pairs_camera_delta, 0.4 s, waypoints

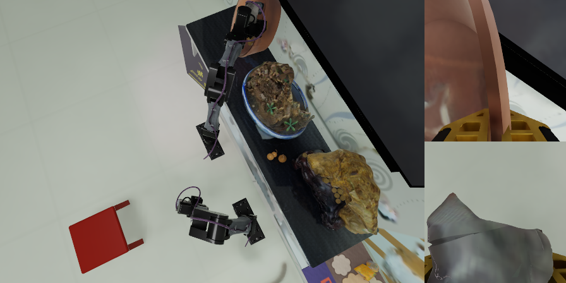R -113 372 1139, -26 16 95, 20 -96 22, 61. L 247 -560 936, 77 -50 39, 63 49 -61, 4. Camera 1055, 0 -22 -98

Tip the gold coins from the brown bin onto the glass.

R: position x=+0 y=+0 z=+0 rotation rx=-0.4 ry=+0.5 rz=-0.6 grip=-2 | L: position x=-14 y=+6 z=-20 rotation rx=+2.1 ry=+9.9 rz=-0.3 grip=-4
